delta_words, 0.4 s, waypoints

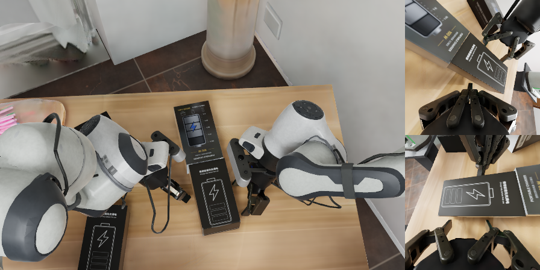R 97 1247 449, -37 89 -25, -21 18 96, 87. L -45 1241 454, 58 80 -17, 53 -53 -67, 0. Camera 1274, 0 89 46, 100 0 0

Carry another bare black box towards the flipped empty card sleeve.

R right 4 up 12 away 19 tipaway 9 cw 1 tipleft 3 open 1 L left 8 up 10 near 13 tipaway 6 cw 2 tipleft 6 open 1
